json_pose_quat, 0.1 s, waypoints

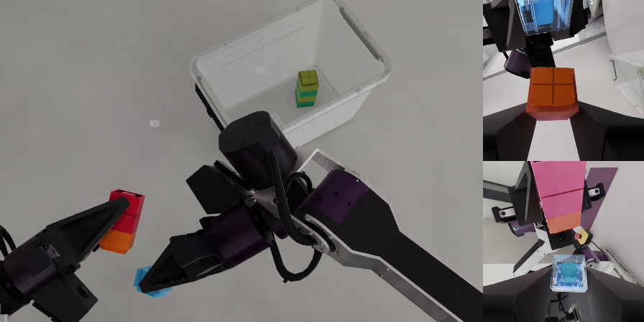R 176 97 336, -33 84 -42, 30 -33 -89, 31. L 256 132 363, 48 -84 24, 42 -2 -91, 31. Camera 49 11 946, 40 -2 -92, -5 -100 0
{"right": {"position": [0.176, 0.097, 0.336], "rotation": [0.534, -0.813, -0.225, 0.058], "gripper": 0.031}, "left": {"position": [0.256, 0.132, 0.363], "rotation": [0.339, -0.047, 0.613, -0.712], "gripper": 0.031}}

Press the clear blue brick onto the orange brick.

{"right": {"position": [0.192, 0.127, 0.338], "rotation": [0.528, -0.818, -0.223, 0.056], "gripper": 0.000}, "left": {"rotation": [0.336, -0.051, 0.614, -0.712], "gripper": 0.000}}
